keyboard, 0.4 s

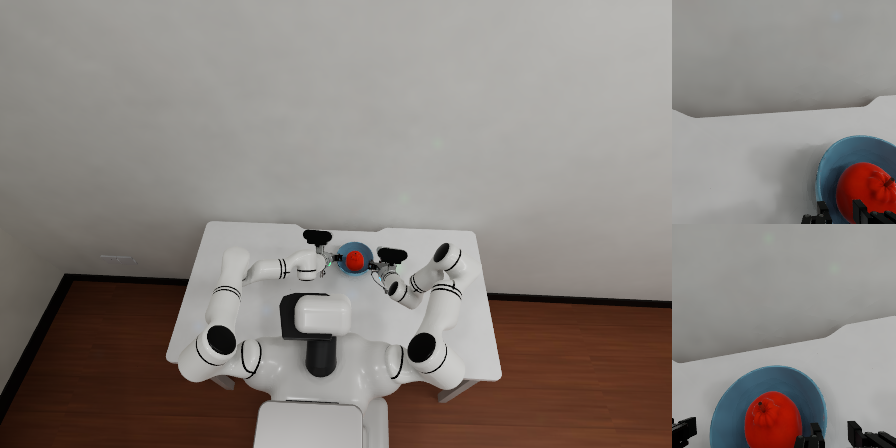R 132 1214 644, -15 71 69, 97 24 -3, 28. L -26 1212 675, 23 80 55, 97 -15 -19, 26. Camera 1344, -1 83 56, 100 2 0

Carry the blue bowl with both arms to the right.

esc
